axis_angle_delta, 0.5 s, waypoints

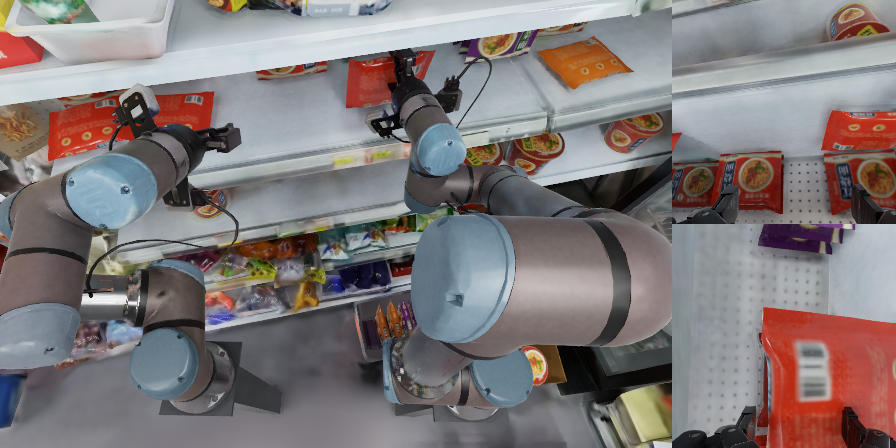R 598 -126 132, 96 20 -21, -20 -4 -98, 71. L 373 230 180, 84 -1 -55, 0 100 -1, 88. Camera -97 -25 678, 48 3 -87, 2 -100 -2

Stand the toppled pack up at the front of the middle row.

right position: 5.6 1.3 -0.1; rotation: 0.60 0.28 0.75 0.1; gripper: 7.0
